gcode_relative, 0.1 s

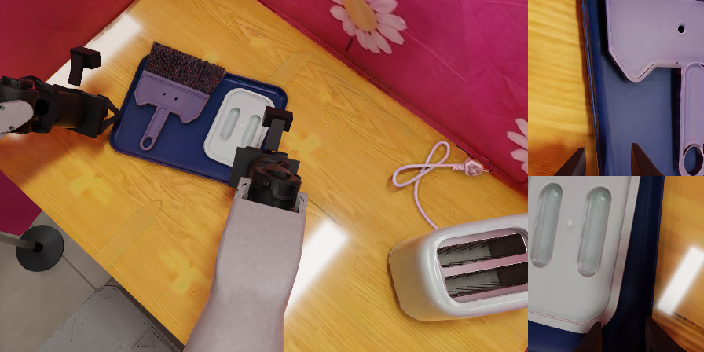R 604 44 56, 31 41 -86, 53 -83 -20, 25. L 488 313 49, 47 -3 -88, 32 -92 21, 26. Camera 430 -125 819, 20 18 -96, 67 -74 0

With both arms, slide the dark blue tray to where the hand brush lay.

T1 G91 G1 X-12.2 Y-5.6 Z16.3 A-0.2 B0.1 C-0.1 S26.1
T2 G91 G1 X-14.0 Y0.1 Z17.5 A0.1 B0.1 C0.0 S26.3
